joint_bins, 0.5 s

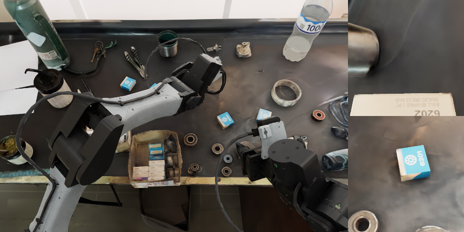R joints 41 46 25 -16 19 14, 242 -169 135, 78 25 -58, 31 -95 0, 63. L joints -43 133 101 -12 -37 31, 501 -16 84, 83 5 -56, -46 -51 -73, 35. Camera -3 0 708, 49 3 -87, 2 -100 -3

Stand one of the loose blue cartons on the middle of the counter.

128 128 128 128 128 128 165 123 141 127 171 118 76 78
